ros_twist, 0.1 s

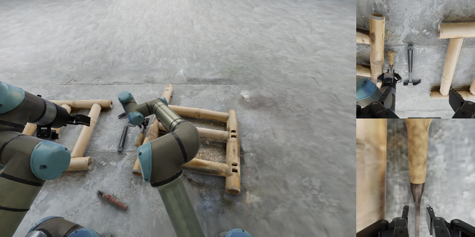R 676 183 38, 13 -12 -98, 12 99 -10, 28. L 381 338 421, 49 1 -87, -2 100 1, 88. Camera -55 -69 935, 67 1 -75, 0 -100 -1

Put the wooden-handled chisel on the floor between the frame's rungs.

right_twist: {linear: {x: 0.005, y: -0.007, z: -0.027}, angular: {x: 0.00, y: 0.00, z: 0.00}}
right_gripper: {position: 0.028}
left_twist: {linear: {x: 0.000, y: 0.000, z: 0.000}, angular: {x: 0.00, y: 0.00, z: 0.00}}
left_gripper: {position: 0.088}
